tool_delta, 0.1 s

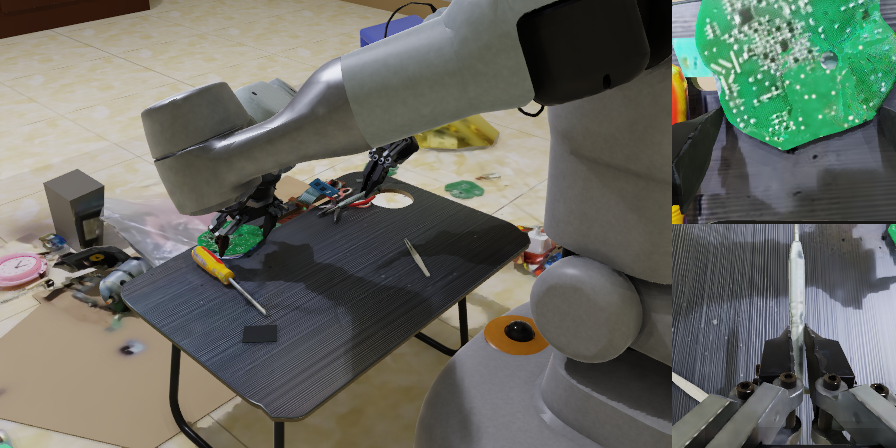R 50 549 1060, -47 74 -48, -71 0 70, 8. L -161 651 1049, -23 94 26, 75 0 66, 90. Camera 658, 0 50 87, 100 0 0

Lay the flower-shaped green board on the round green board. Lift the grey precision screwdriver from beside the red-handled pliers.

R500500500500500500492 L500500500500500500460
